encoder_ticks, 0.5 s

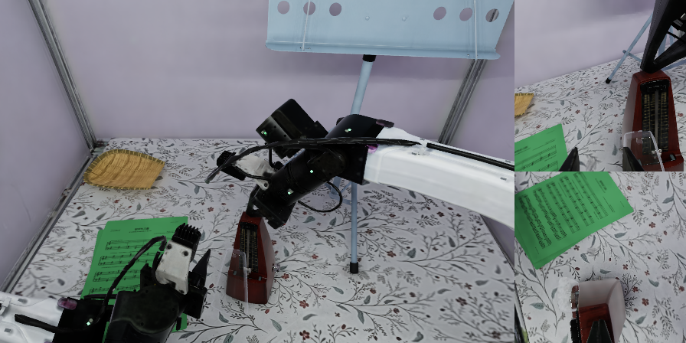R joints 56 110 106 -50 -8 -10, 260 27 213, 22 55 -80, 93 -38 0, 0. L joints -83 75 30 23 -66 -10, 183 120 189, 95 -28 -14, -30 -94 -17, 32. Camera -165 8 671, 76 2 -65, 2 -100 -1
2687,3303,3253,1480,1954,1939,0,1099,2899,2385,2310,1298,1929,32

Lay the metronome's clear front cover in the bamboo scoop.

2687,3304,3253,1480,1954,1939,0,1107,2882,2390,2309,1300,1925,23
